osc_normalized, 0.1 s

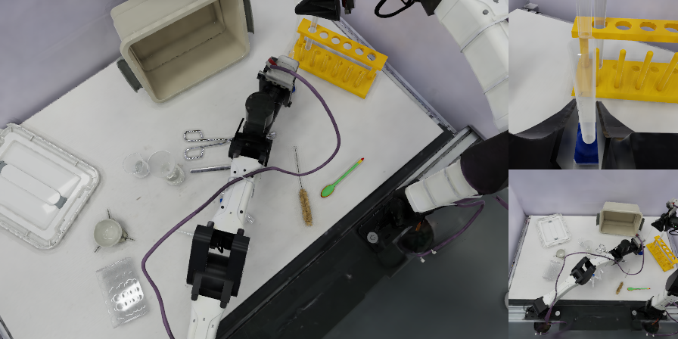R 425 -329 315, 71 62 -33, -65 76 0, 33. L 428 -325 81, 44 -90 -2, -90 -44 1, 15. Camera 149 5 791, 19 -15 -97, -64 -77 -1

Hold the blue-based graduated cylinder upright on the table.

[0.000, 0.001, -0.017, 0.000, 0.000, 0.000, 0.63, -0.002, -0.004, 0.001, 0.000, 0.000, 0.000, 1.00]
